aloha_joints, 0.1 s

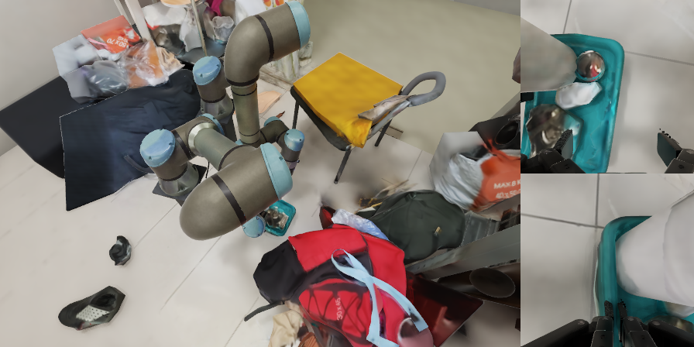R joints 52 -29 140 -184 -78 -23, 304 -201 83, -11 36 -93, 31 90 31, 7. L joints 48 -42 132 -184 -103 -34, 367 -32 158, -11 -20 -97, 12 97 -21, 88. Camera 473 -548 1157, -19 48 -86, 96 28 -5
[0.842, -0.726, 2.302, -3.212, -1.803, -0.601, 1.00, 0.901, -0.505, 2.450, -3.205, -1.363, -0.405, 0.08]

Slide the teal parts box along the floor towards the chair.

[0.829, -0.697, 2.310, -3.236, -1.808, -0.616, 1.00, 0.901, -0.505, 2.450, -3.205, -1.363, -0.405, 0.00]
